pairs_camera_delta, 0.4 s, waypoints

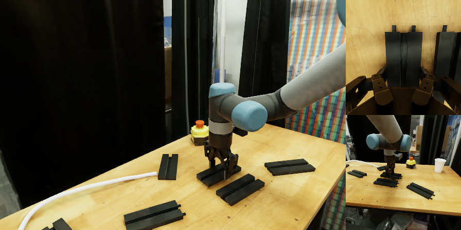R 161 192 769, 5 93 36, 55 27 -79, 60. Camera 477, -5 -94 -35

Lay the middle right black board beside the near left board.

position x=+1 y=+4 z=+1 rotation rx=-0.3 ry=+0.2 rz=-0.1 grip=-40
